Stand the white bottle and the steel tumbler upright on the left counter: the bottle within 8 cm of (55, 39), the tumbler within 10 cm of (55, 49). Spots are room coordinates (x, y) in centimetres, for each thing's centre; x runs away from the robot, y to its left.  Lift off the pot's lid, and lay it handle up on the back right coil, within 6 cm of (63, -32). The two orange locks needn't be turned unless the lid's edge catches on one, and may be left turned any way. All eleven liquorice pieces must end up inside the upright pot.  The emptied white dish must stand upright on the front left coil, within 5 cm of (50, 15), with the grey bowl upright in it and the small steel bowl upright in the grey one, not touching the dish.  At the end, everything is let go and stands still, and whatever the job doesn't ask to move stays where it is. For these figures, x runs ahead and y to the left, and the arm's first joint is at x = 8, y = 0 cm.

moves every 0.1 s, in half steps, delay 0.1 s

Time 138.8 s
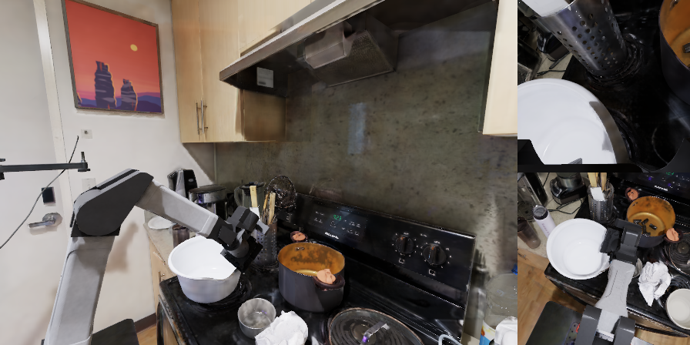C509 R484602416517560578581537454050

R491418390493506505500
R495452386489510512500
R495484388486512516500
R492504396486514518500
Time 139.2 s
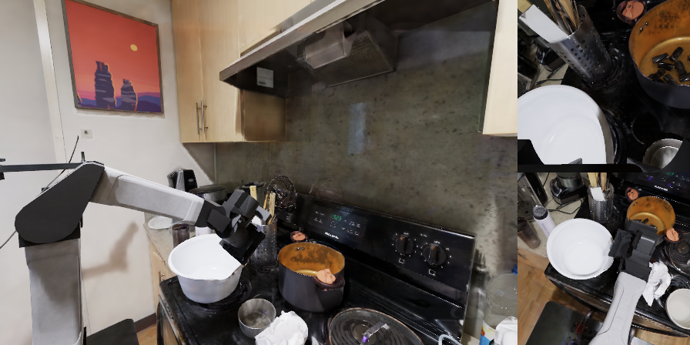C509 R488589402525560576578534447050

R490512396487514520477
R490508396486516518477
R496502398488516516490
R497500400490518514510
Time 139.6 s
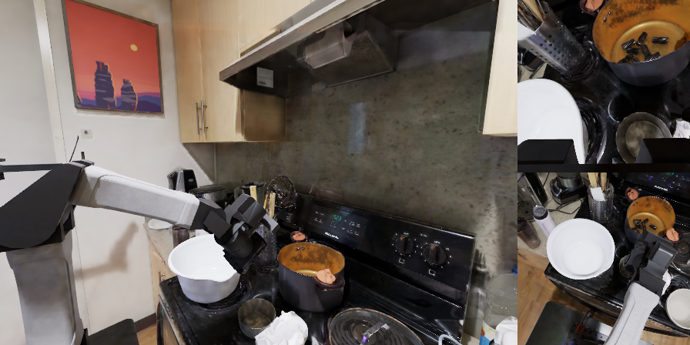C509 R492590387530566569569535436024

R497502400488518514500
R495504402488518514500
R497504402488518514500
R498500399488520514500
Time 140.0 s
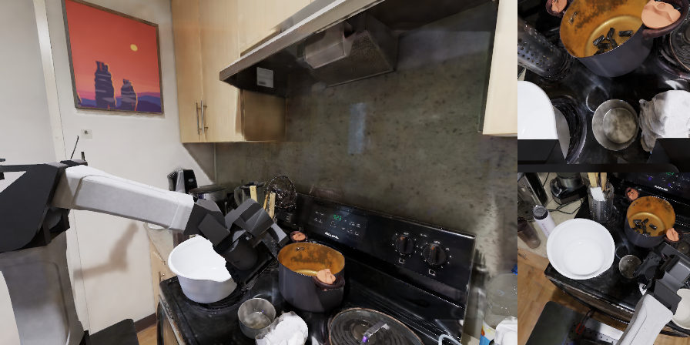C509 R495590372536570562559535427029

R501498401487520512500
R503494401487520512500
R507490402487518510500
R511486406489518508500
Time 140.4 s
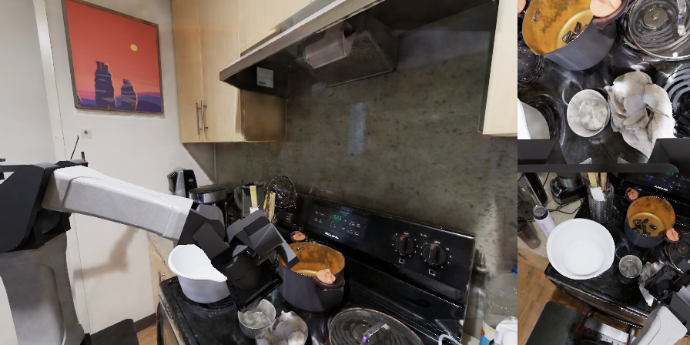C509 R498593357539575553546534418029

R516486407489520506500
R514494407489520510500
R514500407487520512500
R515506405488520514500
